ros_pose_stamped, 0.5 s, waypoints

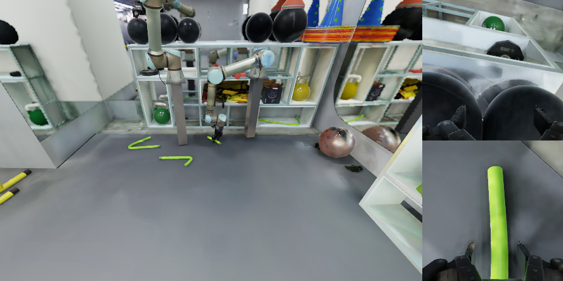R -46 25 -2, 22 15 -96, 56 -83 0, 56. L 373 590 1046, 49 0 -87, 1 100 1, 88. Camera -1538 341 971, 83 -15 -54, -18 -98 -1
right_pose: {position: {x: -0.0455, y: 0.0246, z: -0.0016}, orientation: {x: -0.947, y: -0.292, z: -0.128, w: 0.041}}
right_gripper: {position: 0.0564}
left_pose: {position: {x: 0.3729, y: 0.5901, z: 1.0459}, orientation: {x: 0.006, y: 0.967, z: 0.004, w: 0.255}}
left_gripper: {position: 0.0876}

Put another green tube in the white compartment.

right_pose: {position: {x: -0.0458, y: 0.0219, z: -0.0033}, orientation: {x: -0.947, y: -0.293, z: -0.127, w: 0.039}}
right_gripper: {position: 0.0562}
